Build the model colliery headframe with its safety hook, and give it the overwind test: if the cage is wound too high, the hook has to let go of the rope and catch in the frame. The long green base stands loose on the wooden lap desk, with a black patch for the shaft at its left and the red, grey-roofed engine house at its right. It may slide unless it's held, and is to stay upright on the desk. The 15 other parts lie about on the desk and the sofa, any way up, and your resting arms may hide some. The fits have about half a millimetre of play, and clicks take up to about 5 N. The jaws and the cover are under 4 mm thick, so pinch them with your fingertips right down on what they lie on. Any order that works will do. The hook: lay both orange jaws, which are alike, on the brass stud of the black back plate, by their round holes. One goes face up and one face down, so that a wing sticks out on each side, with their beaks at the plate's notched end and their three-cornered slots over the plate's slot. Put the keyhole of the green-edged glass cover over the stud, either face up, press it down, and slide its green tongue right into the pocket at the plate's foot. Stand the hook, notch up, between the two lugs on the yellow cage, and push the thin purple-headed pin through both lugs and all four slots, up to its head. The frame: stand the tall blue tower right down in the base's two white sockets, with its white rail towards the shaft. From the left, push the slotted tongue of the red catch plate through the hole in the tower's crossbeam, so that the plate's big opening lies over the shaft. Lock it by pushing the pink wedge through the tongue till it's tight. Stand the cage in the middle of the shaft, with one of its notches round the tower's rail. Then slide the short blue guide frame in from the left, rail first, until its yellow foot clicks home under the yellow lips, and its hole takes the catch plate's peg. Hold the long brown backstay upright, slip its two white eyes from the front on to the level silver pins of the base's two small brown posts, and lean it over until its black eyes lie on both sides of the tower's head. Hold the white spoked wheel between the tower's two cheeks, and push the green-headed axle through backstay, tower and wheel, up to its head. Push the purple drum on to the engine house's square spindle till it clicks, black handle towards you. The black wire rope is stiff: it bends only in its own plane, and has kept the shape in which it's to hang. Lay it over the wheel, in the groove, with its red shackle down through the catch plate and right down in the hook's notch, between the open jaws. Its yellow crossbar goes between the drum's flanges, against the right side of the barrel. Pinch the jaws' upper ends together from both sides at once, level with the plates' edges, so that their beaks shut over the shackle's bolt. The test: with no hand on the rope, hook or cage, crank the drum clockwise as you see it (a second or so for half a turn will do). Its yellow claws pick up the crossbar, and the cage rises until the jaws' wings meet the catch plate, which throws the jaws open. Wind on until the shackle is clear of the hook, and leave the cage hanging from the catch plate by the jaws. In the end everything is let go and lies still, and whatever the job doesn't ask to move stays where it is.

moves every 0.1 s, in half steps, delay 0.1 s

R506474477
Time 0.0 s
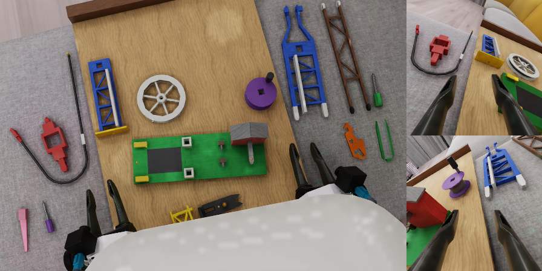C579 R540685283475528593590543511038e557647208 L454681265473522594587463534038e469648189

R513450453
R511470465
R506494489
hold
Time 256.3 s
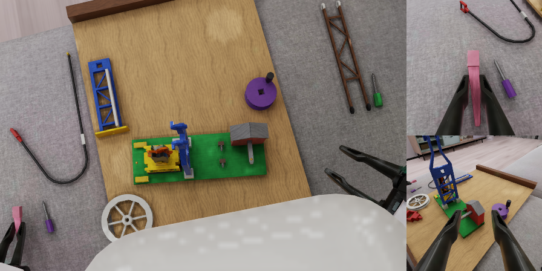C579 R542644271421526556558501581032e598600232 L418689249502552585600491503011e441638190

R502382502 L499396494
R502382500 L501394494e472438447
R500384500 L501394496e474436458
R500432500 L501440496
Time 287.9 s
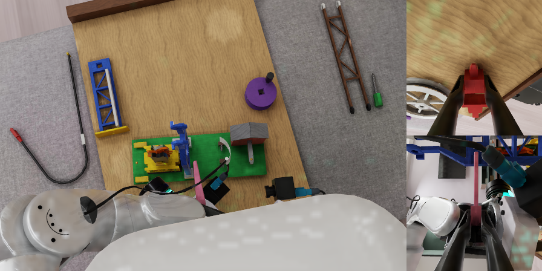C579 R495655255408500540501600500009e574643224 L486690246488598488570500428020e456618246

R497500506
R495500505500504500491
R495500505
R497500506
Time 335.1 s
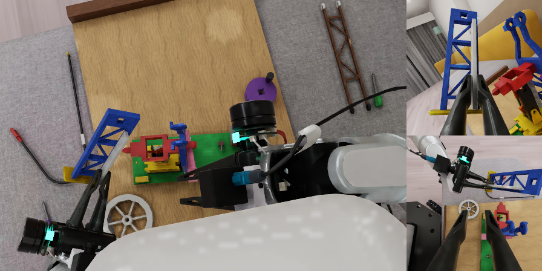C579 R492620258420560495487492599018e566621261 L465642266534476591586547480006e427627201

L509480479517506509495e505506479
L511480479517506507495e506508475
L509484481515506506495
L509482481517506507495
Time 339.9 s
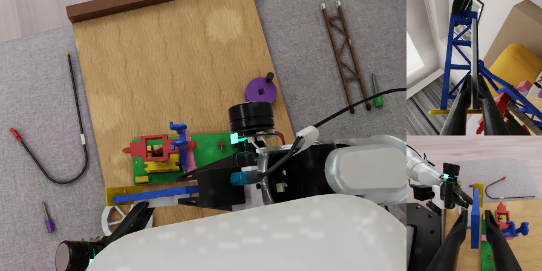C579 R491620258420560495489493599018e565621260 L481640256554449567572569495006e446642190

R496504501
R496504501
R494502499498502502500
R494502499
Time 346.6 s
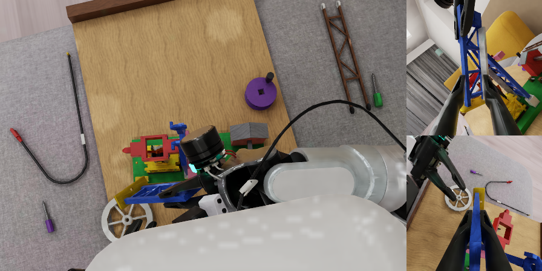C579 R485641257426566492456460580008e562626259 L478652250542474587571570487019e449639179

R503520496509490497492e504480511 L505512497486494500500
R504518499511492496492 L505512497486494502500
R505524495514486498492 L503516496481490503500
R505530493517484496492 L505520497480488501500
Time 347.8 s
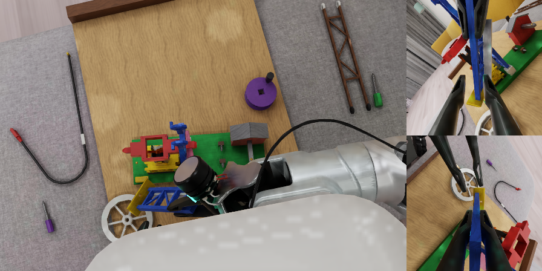C579 R487655254431572492436444552008e561621262 L479661249524508597571567477019e453637173

R503518496512488498492 L505512497486494500500
R503514496508492499492 L505510497490496500500
R503514496506494499492 L502508498492496501500
R503516496507494497492e491488507 L502510498490496500500
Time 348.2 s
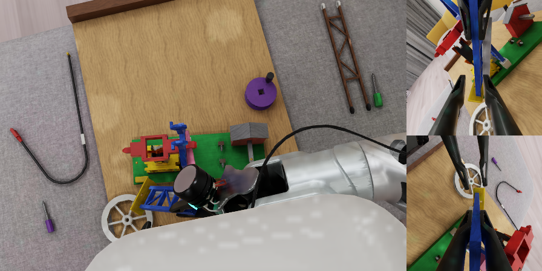C579 R488658254432573493432440542008e561619263 L480663249519516597571565475019e455637172

R501514496507492497492e489484508 L503508496490496500500
R500510498506492499492 L503508496492496501500
R502510498506494499492 L504508499492496501500
R502512498506496499492 L504506499492496499500
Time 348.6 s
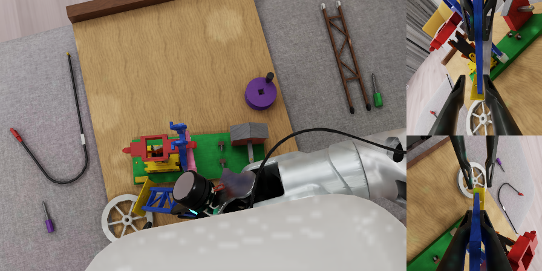C579 R488661253433574494429439536008e559618264 L480665249516523596572564473019e456637172

R500510498506496499492 L502504498494496499500
R501508496504496499492 L502506498
R503508496502496498492e493490505 L502506498496498499500
R502506498e493488505 L502506498494498501500
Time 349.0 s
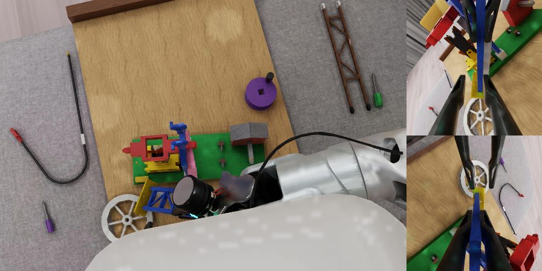C579 R488662253434575494428439532008e559618264 L480666249513526596572563473019e457637172

L502504498492498501500
L503504496494498499500
L503506496494498499500
L502508498494496501500
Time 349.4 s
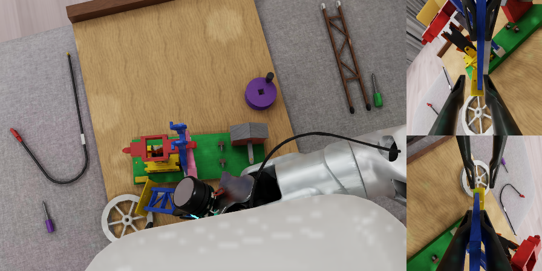C579 R488663253434575494427439531008e558617264 L480667248511530595573563472019e458637171

L502506498494496501500
L502504498494498499500
L504504499494498499500
L504506499494498501500
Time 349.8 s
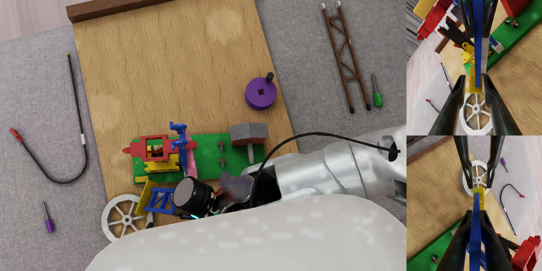C579 R488663253434575494427439531008e558617264 L480669248508534594573562471019e459638171

L502506498494498501500
L502504498494498499500
L502504498
hold
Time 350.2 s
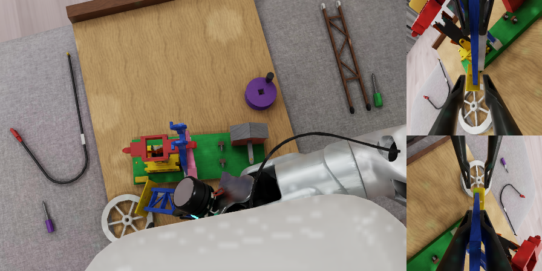C579 R488663253434575494427439531008e558617264 L480670248506538592573561470019e460638171

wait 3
L502500502
L501500504
L501500504
L501502504
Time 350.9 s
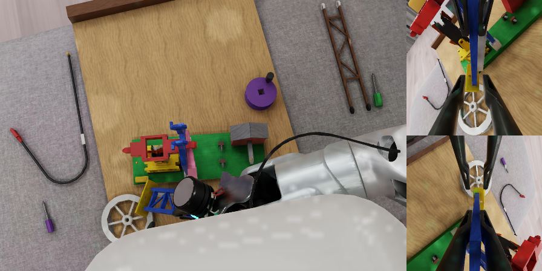C579 R488663253434575494427439531008e558617264 L481670249507538592573561470019e460638172

L501502506498502500500
L501502506
L501500506
L499502506500502500500
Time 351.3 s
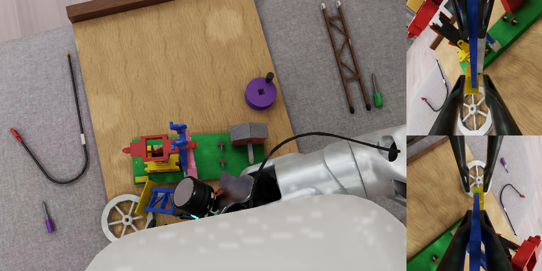C579 R488663253434575494427439531008e558617264 L481670250507539592573560469019e460639172

L501502506
L499502504
L499502504
L501502504
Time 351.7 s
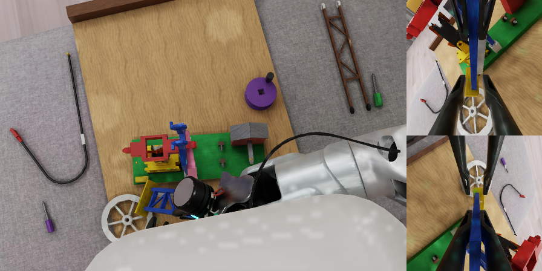C579 R488663253434575494427439531008e558617264 L481670251508539592573560468019e460639173

L501502506
L501502506
L499502506
L499502504
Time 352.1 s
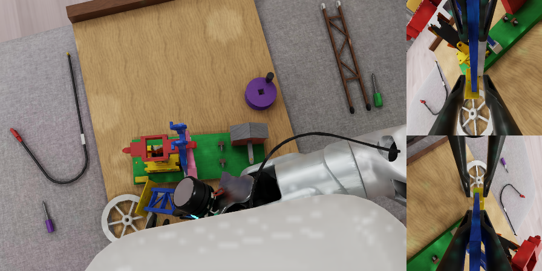C579 R488663253434575494427439531008e558617264 L481671252508539592573560468019e460640174

L499502504500502500500
L501502504
L499502506
L499502506
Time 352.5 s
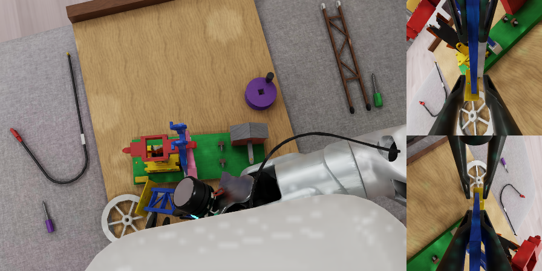C579 R488663253434575494427439531008e558617264 L481671252509539592573560468019e460640175

L499502506
L499504506
L501504506
L501502504
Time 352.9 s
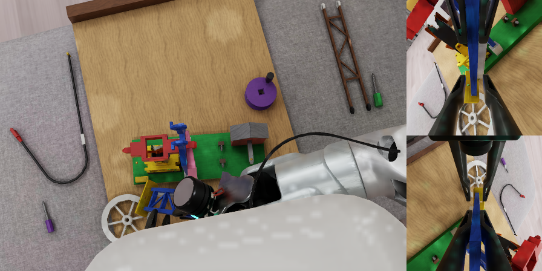C579 R488663253434575494427439531008e558617264 L481672253509539592573560468019e460641176

L499500504
L499502504
L499502506
L501502506
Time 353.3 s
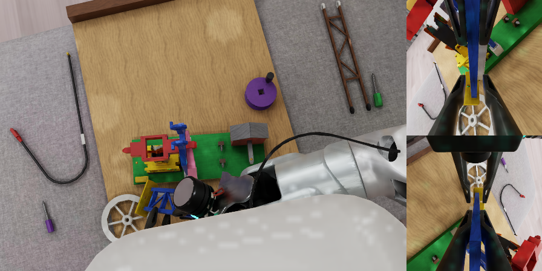C579 R488663253434575494427439531008e558617264 L481672254509539592573560467019e461642176

L501502506
L501502506
L499502504
L500502502500500500481
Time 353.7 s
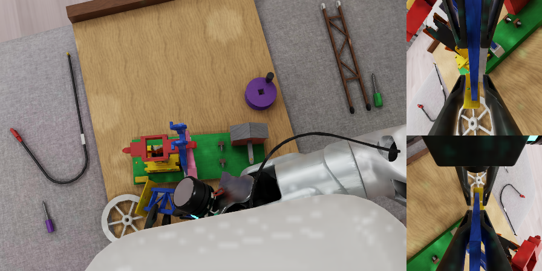C579 R488663253434575494427439531008e558617264 L481672255509539592573560468019e461642177

L500502500500500500481
L500500500500500500492
L500500500500500500492
L500500500500500500493
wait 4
R498500500500500500514
R498500500500500500509
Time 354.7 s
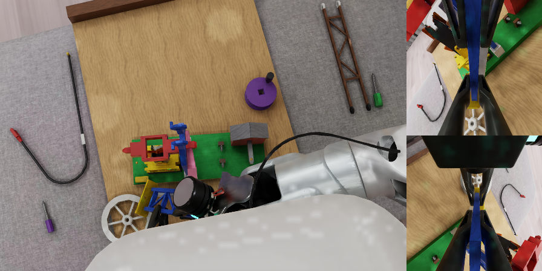C579 R488663253434575494427439531009e558617264 L481672255509539592573560468008e461642177

R500500500500500500506
hold
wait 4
R508490501
R516482502
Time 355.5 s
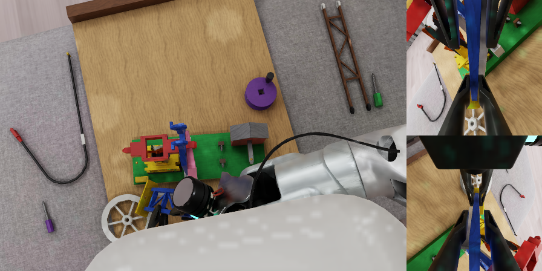C579 R489663253434575494427439531016e558616264 L481672255509539592573560468008e461642177

R512486502
R512486502
R516482500
R520478503
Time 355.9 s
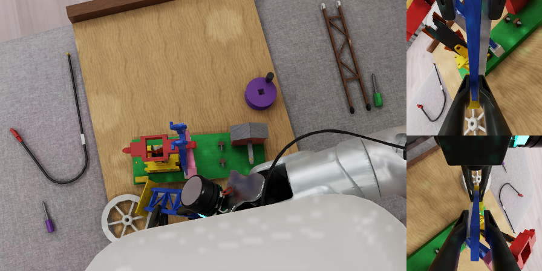C579 R491659253434575494427439531016e561614264 L481672255509539592573560468008e461642177

R520478503
R514484502
R514486504 L488498502499498496493
R518484505500502500500e516476500 L477498505499498492492
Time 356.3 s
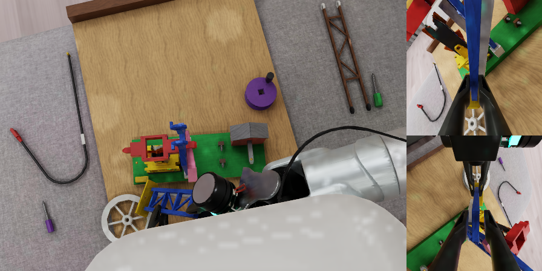C579 R495655253434575494427439531016e565611264 L481672256509539592574559468008e461642177

R519484505e518474499 L471498506501496492492
R518486505500502500500 L475500504501496494492
R511500506500506500500 L475500506501496494492
R505510509500510500500 L473498508501496492492
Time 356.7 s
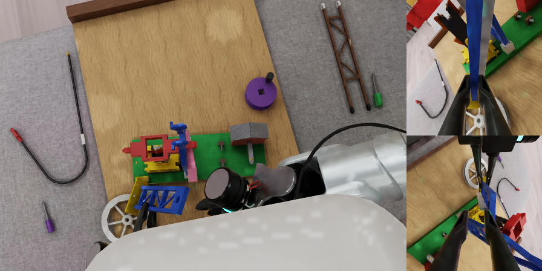C579 R498652254434575496428438533016e569608264 L476672256509538592578555470008e459642178

R503516509498512502500 L471498508500496490492
R505516509498510502500 L471498508500494490492
R505518509498510500500 L471498508501494490492
R504516511498512500500 L471498508501496490492
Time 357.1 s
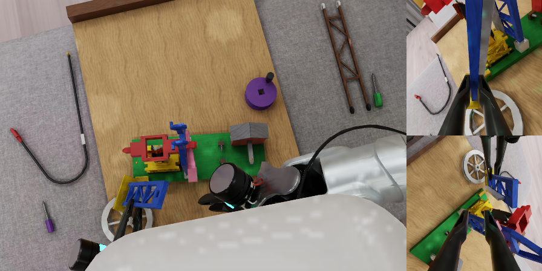C579 R499655256433574500432438538016e569609263 L470672258508537593583548473008e457642178

R503512507500508500500 L479500505501496494492
R503516509500510500500 L481500507501494494492
R502524512498514502500 L478498511500492488492
R502528514498516502500 L476498513500492486492
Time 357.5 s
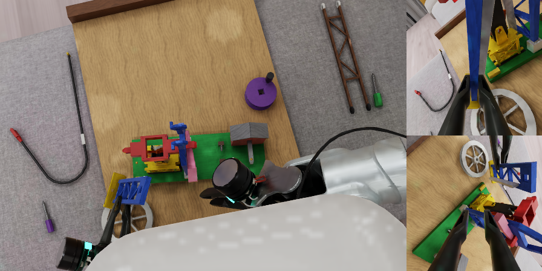C579 R499658259432573506436437544016e570611263 L466671259507536593587543477008e456642179

R502526512498516500500 L476498513502492486492
R502522510498514500500 L480498511501494490492
R502524510498514502483 L484500512500494490492
R502526512498514502483 L486500512500492488492
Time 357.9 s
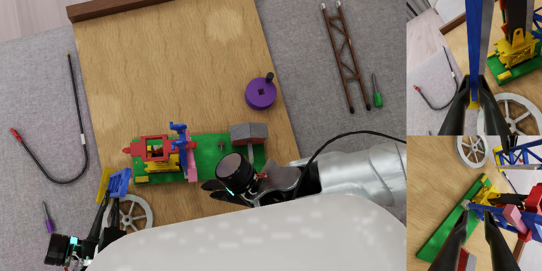C579 R500663262432573513442437552011e570615262 L461671262506535594592534481008e455642180

R502526512498516502495 L486500514500490486492
R502526512498516502500 L486500514500490486492e494504511
R502522510498512500500 L486498512501492490492e492502511
R500522512498514500500 L492500511501494490492
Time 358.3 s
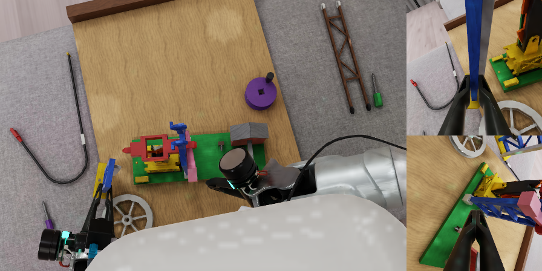C579 R500668265433572519449437559000e569618260 L459671264503534594596525488008e456643183

R500524514498516502500 L494500513500492488492
R502526512498516502500 L496500514500490488493
R502526512498516502500 L496500514500490488492
R500522510498514502500 L494500511501492490493
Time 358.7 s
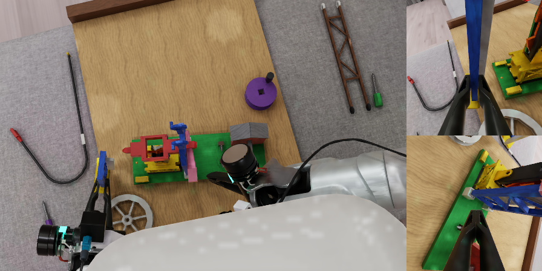C579 R501672268435572526457437565000e568621259 L458671267501534594598516493008e457644184

R500520510498512502500 L500500512501492490492
R500518510498512502500 L504500513500492490492
R500518510498512502500 L508500511500492490493
R501516508498510502500 L508502511501492492493
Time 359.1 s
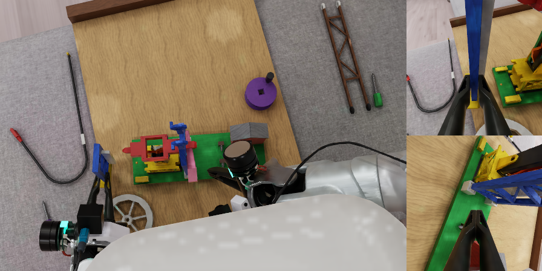C579 R501676271437571531464438569000e567624258 L458671269498534594600509499008e459646186

R499516506498510502500 L507502509501494492493
R499514506498508502500 L505500509499496494493
R499512506498508500500 L505500507499496494493
R499510504500506500500 L505500507501496494492
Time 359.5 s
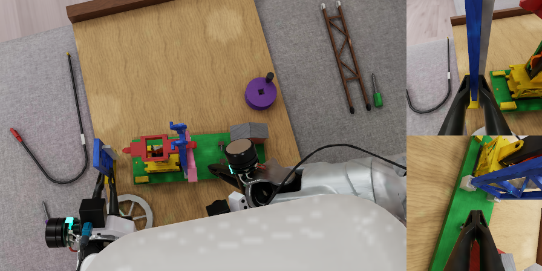C579 R501679272439571535469438572000e566626257 L459672271496534594600504503008e461647188

R500510502 L505504505
R500510502500502500500 L506506503
R500510500 L506506503500498498493
R500510498500502502500 L506504503
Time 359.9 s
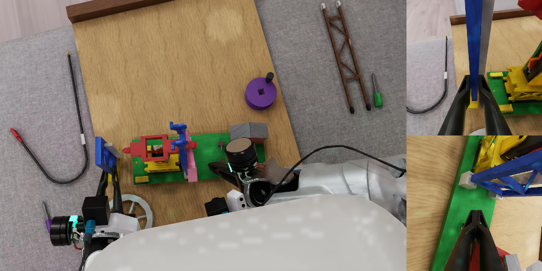C579 R501681273440571536471438573000e565627257 L460673271495534594600501505008e462647189

R500508500 L506504503
R498508500 L504504503
R498508498 L504504503
R498506498498502500500 L504504503500498500493
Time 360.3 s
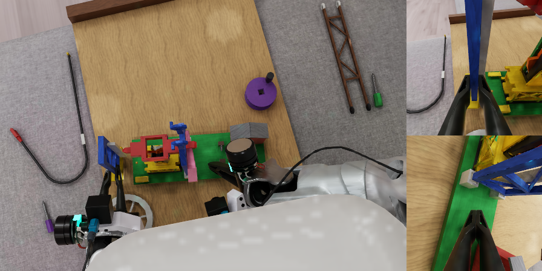C579 R501683274440570537473438573000e564628257 L461673272495534594600501505008e463647190

R500506498 L504504503
R500506500 L504502503
R500506500 L502502500
R498506500 L502502500500498498493
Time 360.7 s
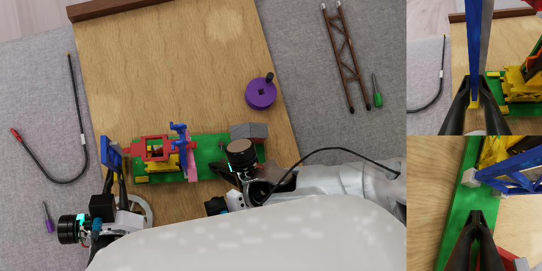C579 R501684274440571537473438574000e564628256 L462674272494534594600501506008e464647190

R498506500 L504504501
R500506498 L504504503
R500506498500502500500 L504504503
R500506498 L504502503
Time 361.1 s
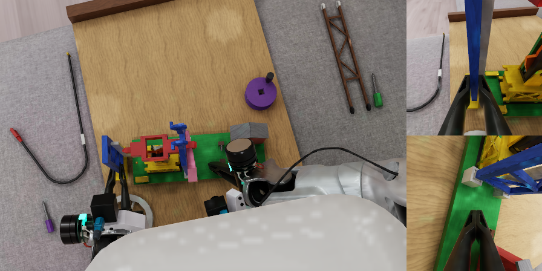C579 R501685274440571538474438574000e563629256 L463675272494534594600499507008e465648190

R498506498 L504502503
L502502500
hold
hold
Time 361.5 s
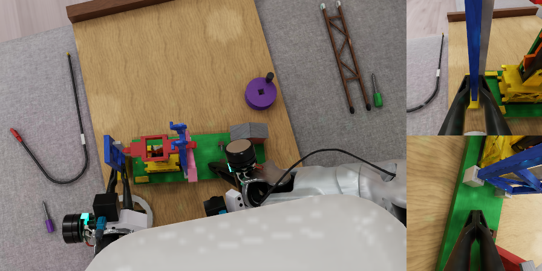C579 R501685274441571538474438574000e563629256 L463675273494534594600499507008e465648191

hold
R500502498
R500504500
R500506500
R500506498
R500506498
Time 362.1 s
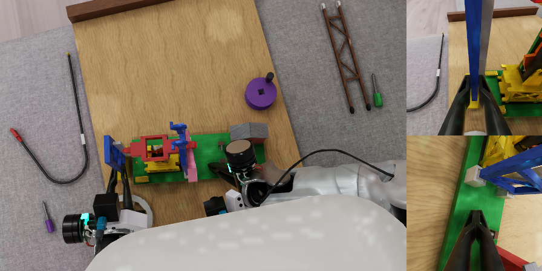C579 R501686274440571538474438574000e563630256 L463675273494534594600500507008e465648191

R498504500
R498504500
hold
R500504500
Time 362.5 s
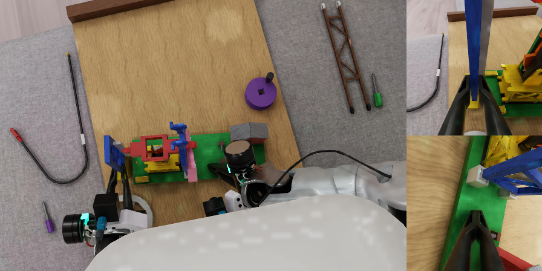C579 R501687274440571538474438574000e562630255 L463675273493534594600500507008e465648191

R500506500
R500504498
hold
hold
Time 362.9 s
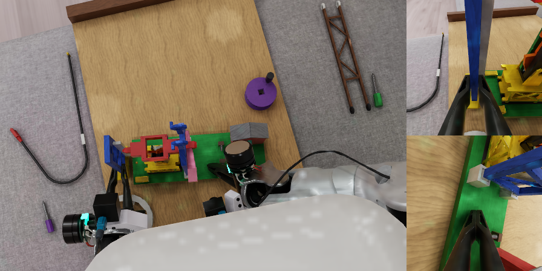C579 R501688274440571538474438574000e562631255 L463675273493534594600500507008e465648191

hold
hold
hold
hold
R500502500
R500502500
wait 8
L502500500
L504500501
hold
L504500501
L506500501
L506500499
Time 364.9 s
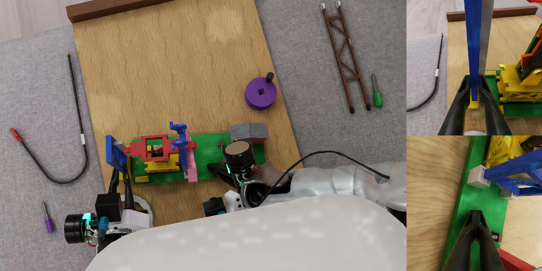C579 R501688274440571538474438574000e562631255 L464675273493534594600500507008e465648191

L504502499500500498493
L504500501
L506502501e490500502
L506502501e490500502
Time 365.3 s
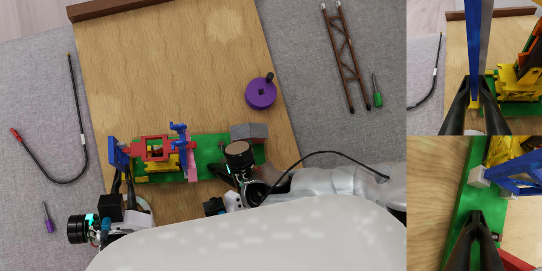C579 R501688274440571538474438574000e562631255 L465676272494534594600499507008e466648191

L504500501
L502502500
L500504500
L500504500
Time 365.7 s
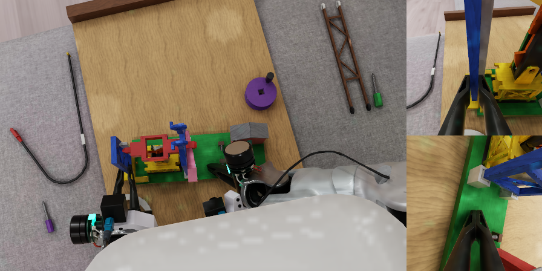C579 R501688274440571538474438574000e562631255 L466676272494533594600499507008e465648191

L500506500
L500500500
L500500500500500500493
hold
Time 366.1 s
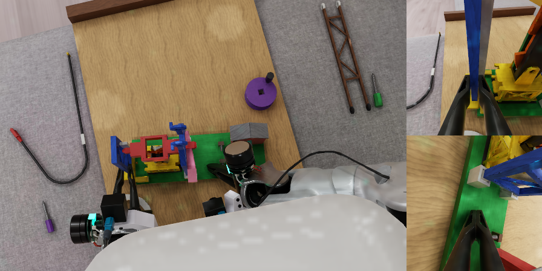C579 R501688274440571538474438574000e562631255 L466676273494533594600499507008e465648191

hold
hold
hold
L502502500498500502492
L506504501496502501492
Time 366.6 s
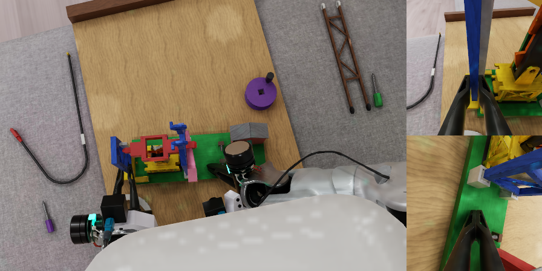C579 R501688274440570538474438574000e562631255 L466676273493533594600499507008e465648191

L508504501
L510504501
L512502500
L500500500500500500492
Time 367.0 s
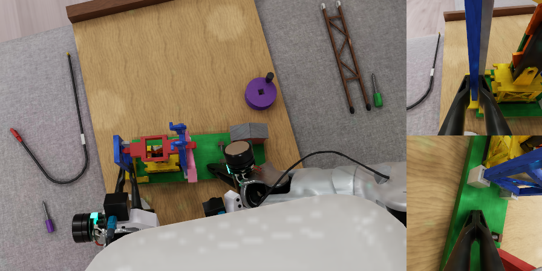C579 R501688274440570538474438574000e562631255 L467676273493534594600500507008e465648192

L500500500
hold
hold
hold
